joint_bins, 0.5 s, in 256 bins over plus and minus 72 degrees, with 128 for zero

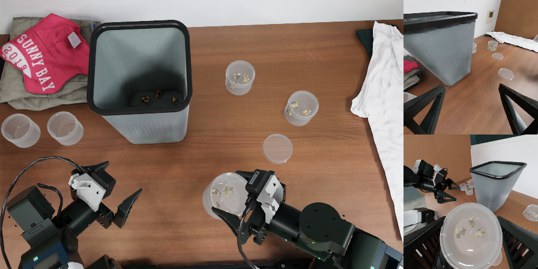R joints 56 34 38 -21 0 7, 151 -21 287, 53 80 -29, 81 -58 -11, 84. L joints 32 38 32 -48 62 52, 208 205 205, 70 -61 -37, -66 -75 -1, 95. Camera 26 37 922, 36 -1 -93, -4 -100 0

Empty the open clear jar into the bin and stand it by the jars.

130 128 128 128 128 128 116 64 113 133 138 113 96 255
